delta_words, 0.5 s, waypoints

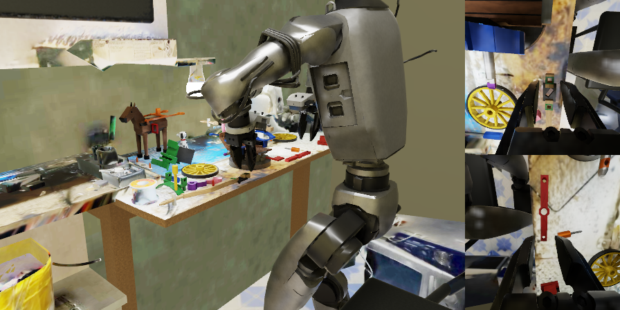R 201 249 1002, -17 97 -19, -72 1 69, 27. L 28 270 815, 14 97 18, 77 0 -63, 28. Camera 302, 0 29 96, 100 0 0

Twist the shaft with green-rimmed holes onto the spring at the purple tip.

R right 0 tipaway 0 open 1 L right 2 down 17 away 1 tipaway 0 open 1
